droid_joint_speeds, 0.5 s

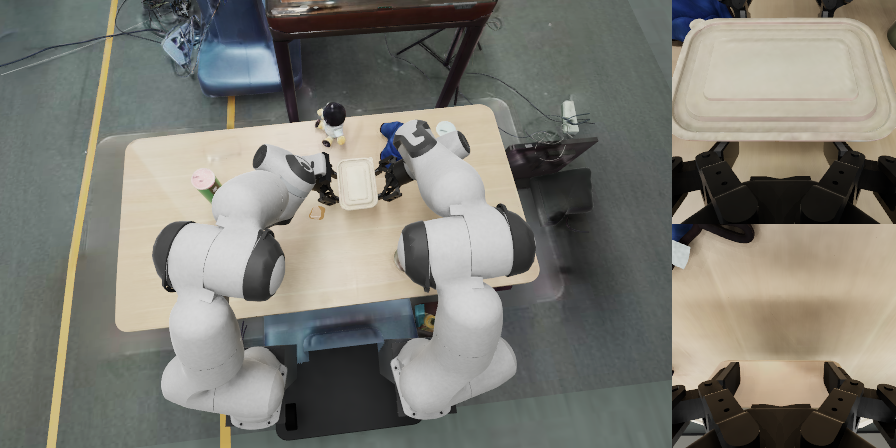R joints 17 28 -20 -119 62 121 -3, 558 -147 81, -2 65 -76, -100 -3 0, 75. L joints -12 28 -7 -118 -65 142 80, 556 -25 79, 3 -64 -76, -100 -4 0, 75. Camera 77 11 1175, 31 -2 -95, -5 -100 0

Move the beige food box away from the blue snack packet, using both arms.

[0.00, 0.00, 0.01, 0.00, 0.00, 0.00, 0.00, 0.12, 0.00, 0.00, 0.00, 0.00, 0.00, -0.01, 0.00, 0.12]
